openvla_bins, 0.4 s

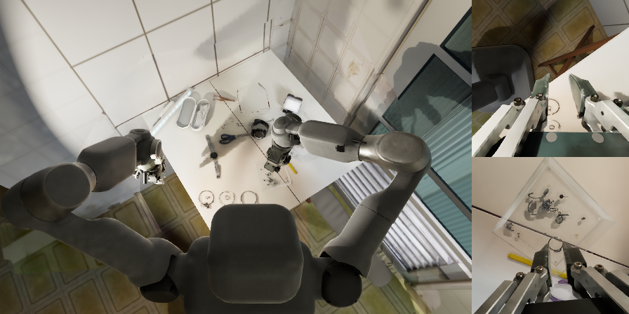R 161 35 1285, 0 39 92, -89 -42 18, 18. L -270 85 1182, 1 39 92, 12 -91 39, 26. Camera 1252, -1 -40 -92

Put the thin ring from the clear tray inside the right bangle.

102 154 117 126 128 126 39 128 128 128 128 128 128 76
